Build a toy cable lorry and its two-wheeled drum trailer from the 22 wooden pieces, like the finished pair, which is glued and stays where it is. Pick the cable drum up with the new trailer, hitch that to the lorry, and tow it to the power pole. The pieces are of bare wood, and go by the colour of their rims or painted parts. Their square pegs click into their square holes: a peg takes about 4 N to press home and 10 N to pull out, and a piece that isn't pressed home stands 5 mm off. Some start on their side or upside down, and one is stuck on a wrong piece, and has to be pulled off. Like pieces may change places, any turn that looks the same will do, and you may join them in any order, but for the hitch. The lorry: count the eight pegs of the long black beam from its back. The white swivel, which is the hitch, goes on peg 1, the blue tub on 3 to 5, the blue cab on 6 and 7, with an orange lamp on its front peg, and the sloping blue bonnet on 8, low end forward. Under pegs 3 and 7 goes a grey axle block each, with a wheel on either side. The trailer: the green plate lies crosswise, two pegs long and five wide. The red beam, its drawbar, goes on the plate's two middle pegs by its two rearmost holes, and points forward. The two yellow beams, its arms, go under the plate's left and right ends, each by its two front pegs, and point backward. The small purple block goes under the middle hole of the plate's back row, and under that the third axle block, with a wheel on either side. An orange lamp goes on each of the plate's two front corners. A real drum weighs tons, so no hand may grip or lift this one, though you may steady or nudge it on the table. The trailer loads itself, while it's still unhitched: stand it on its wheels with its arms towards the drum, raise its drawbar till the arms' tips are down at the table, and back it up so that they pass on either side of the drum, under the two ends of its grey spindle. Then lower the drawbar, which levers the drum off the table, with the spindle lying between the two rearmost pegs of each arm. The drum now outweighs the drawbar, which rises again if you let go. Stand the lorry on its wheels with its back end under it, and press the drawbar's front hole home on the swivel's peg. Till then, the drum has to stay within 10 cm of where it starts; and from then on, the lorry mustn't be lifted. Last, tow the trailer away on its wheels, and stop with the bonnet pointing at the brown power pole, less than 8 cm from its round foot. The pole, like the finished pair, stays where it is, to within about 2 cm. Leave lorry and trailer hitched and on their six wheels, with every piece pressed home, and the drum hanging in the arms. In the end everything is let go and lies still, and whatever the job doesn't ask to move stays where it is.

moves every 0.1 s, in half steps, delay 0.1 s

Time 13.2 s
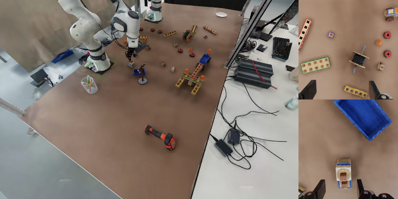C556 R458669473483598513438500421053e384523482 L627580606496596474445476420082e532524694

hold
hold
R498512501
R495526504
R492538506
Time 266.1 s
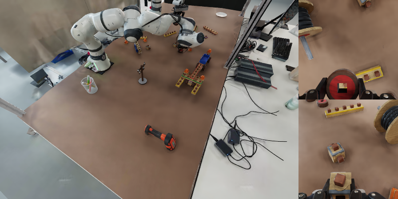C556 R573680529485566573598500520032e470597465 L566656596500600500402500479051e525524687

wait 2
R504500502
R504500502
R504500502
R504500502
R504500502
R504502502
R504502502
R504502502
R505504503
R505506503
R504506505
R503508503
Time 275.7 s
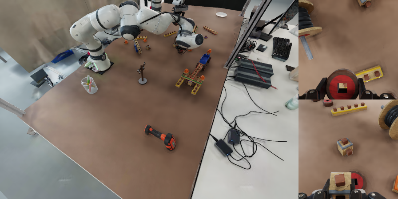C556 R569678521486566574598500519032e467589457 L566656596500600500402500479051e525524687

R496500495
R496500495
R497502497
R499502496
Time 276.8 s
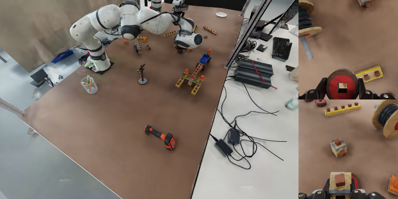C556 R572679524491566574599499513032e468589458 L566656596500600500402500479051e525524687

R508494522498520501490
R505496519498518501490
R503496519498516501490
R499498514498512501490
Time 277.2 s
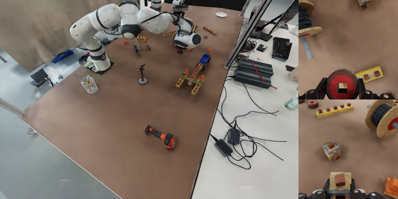C556 R574680526495566575600499507032e468588459 L566656596500600500402500479051e525524687

R496498511497510503490
R496496508497508503490
R498496507498508501490
R498496507498508501490
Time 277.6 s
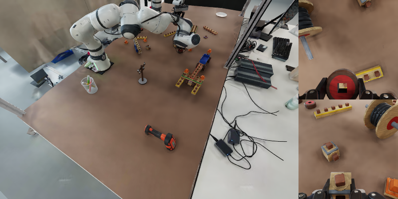C556 R574680527496566575600499506032e468588459 L566656596500600500402500479051e525524687

R498498507498508501490
R498498507498508501490
R498498507498508501490
R498498507498508501490
R499498506498508501490
R497498505498506501490
R493496504
R493496501
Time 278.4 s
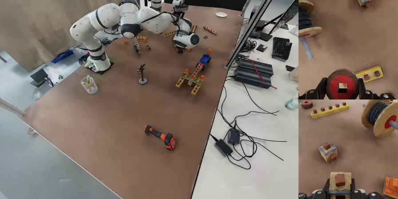C556 R574681527498566575600499503032e467587459 L566656596500600500402500479051e525524687

R494498499
R497500497
R499502496
R501502494
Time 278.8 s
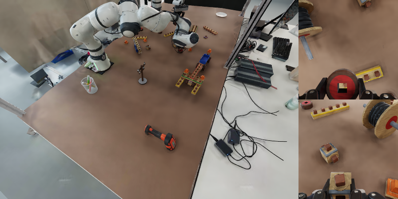C556 R573680528498567574600500503032e467585459 L566656596500600500402500479051e525524687

hold
hold
hold
R501500504
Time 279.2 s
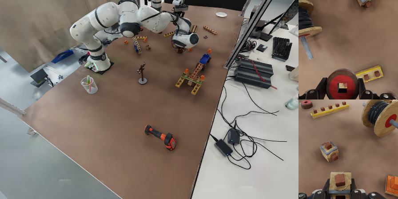C556 R573680527498567575600500502032e467585458 L566656596500600500402500479051e525524687

R501502504
hold
hold
hold
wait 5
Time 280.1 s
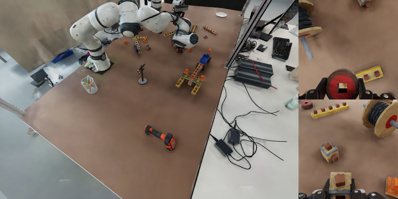C556 R573680527498566575600500502032e467585458 L566656596500600500402500479051e525524687

R504500502
R506498501
R506498501
R506498501
R506500501
R504502502
hold
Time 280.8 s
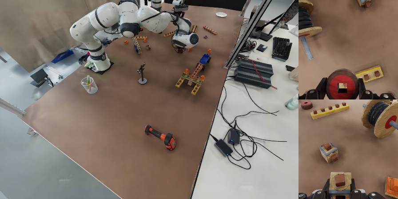C556 R574680527499566575600499502032e467586458 L566656596500600500402500479051e525524687

hold
hold
R499502498
R497502497
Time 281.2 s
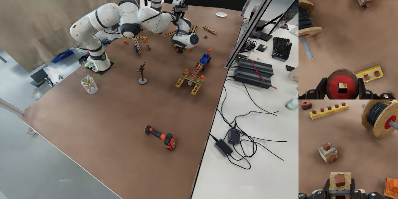C556 R574681528499566575600499502032e467586459 L566656596500600500402500479051e525524687

R497502497
R497502497
R497502497
R497504497
R499504496
R499504496
R499504496
R499506498
R499506498
R499508498
R499510498
R499510498
R499510498
R499510498
R499510498
R499510498
R499510498
R499510498
R499510498
R497506497
R496504495
R493504495
R492504494
R492504494
R491504492
R491504492
R491504492
R491506492
R491506492
R493508495
R496510498
R496510498
R496510498
R496510498
R496510498
R496510498
R496510498
R496510498
R496510498
R496510498
R496510498
R496498498
R496488498
R496486498
R496482498
R496484498
R496488498
R496488498497500503490
R496490498
R496490498
R496490498
R496492498
R496492498
R496492498
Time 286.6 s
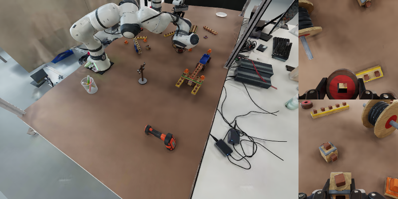C556 R574681527498566575600499503032e467587459 L566656596500600500402500479051e525524687

R496494498
R497494500
R497494503
R498494504
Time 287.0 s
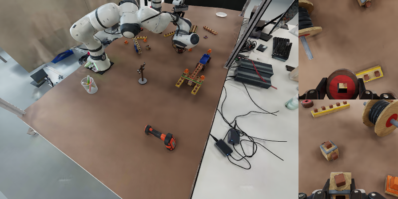C556 R573681527498567574600500503032e467586459 L566656596500600500402500479051e525524687

R498496504
R498498504
R498500504
hold
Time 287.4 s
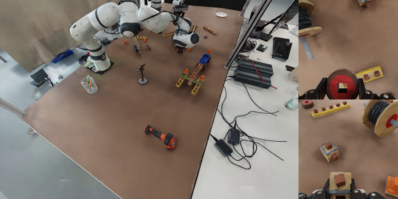C556 R573680527497567574600501503032e467586459 L566656596500600500402500479051e525524687

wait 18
R503500500
R504500502
R504500502
R504500502
R504502502
R504502502
R504502502
R504504502
R504504502
R503504500
R503504500
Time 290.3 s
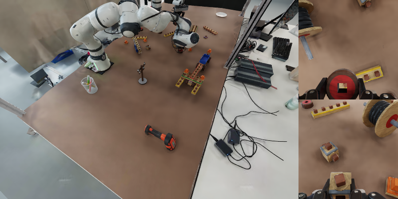C556 R573680527497567574600501503032e467586459 L566656596500600500402500479051e525524687

R503504500
R503504500
R501506502
R501506502
R500504503
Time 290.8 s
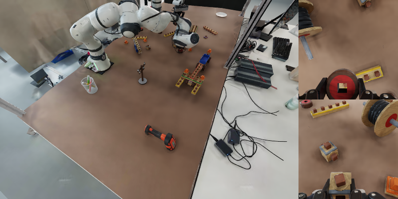C556 R574681527498567574600501503032e467586459 L566656596500600500402500479051e525524687

hold
R499504498
R499506498
R499506498
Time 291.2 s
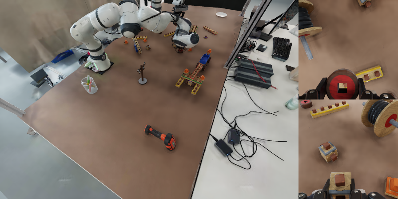C556 R574681528498567574600500503032e467586459 L566656596500600500402500479051e525524687

R497508500
R497510500
R496510498
R496510498
R496510498
R496508498
R496510498
R496508498
R496508498
R496508498
R494506499
R492504499
R489504499
R487504497
R486504499
R483504498
R483504498
R483504498
R483506498
R483506498
R489508499
R492508499
R492508499
R492508499
R492508499
R492508499
R492508499
R492508499
R492508499
R492508499
R492508499
R492508499
R496504498
R497500497
R492494491
R486486483
R478484474
R472484466
R468482464
R465482467
R467482473
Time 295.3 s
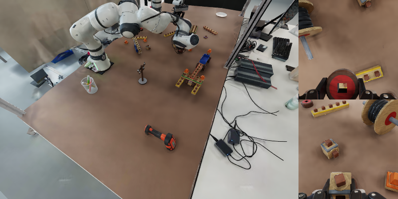C556 R573681524498567575600501502032e467585457 L566656596500600500402500479051e525524687

R468480480
R470480483
R470478483
R473478486497500497490
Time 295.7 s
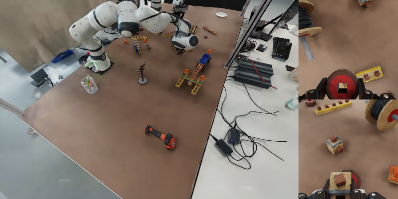C556 R570681521497567575600501502032e466583455 L566656596500600500402500479051e525524687

R478478490
R482478494
R485478497
R487478497
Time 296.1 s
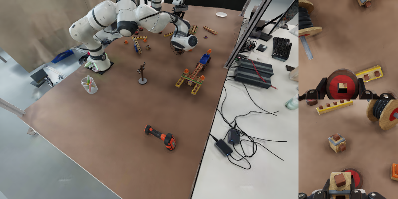C556 R569681520498567574600501502032e465581454 L566656596500600500402500479051e525524687

R487478497
R489478499
R492482499
R494488499
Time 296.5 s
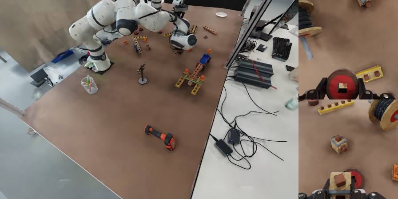C556 R567679520498568574600500502032e464579453 L566656596500600500402500479051e525524687

R498496501
hold
R504504502
R504504502
